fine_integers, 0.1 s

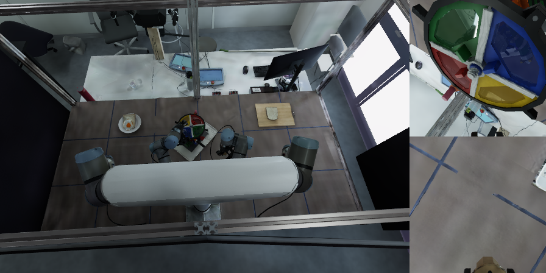R 317 -180 253, 0 -3 -100, -50 86 -2, 42. L 535 113 343, 78 -17 -61, -20 84 -50, 22. Camera -192 -6 1651, 42 -3 -91, -7 -100 0
31671,-18018,25279,8175,-30275,402,4247,53538,11280,34302,-5166,22062,-4834,2202

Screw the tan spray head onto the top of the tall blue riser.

33252,-16626,26559,8261,-30251,395,318,52445,12233,34583,-5192,21977,-5456,2151
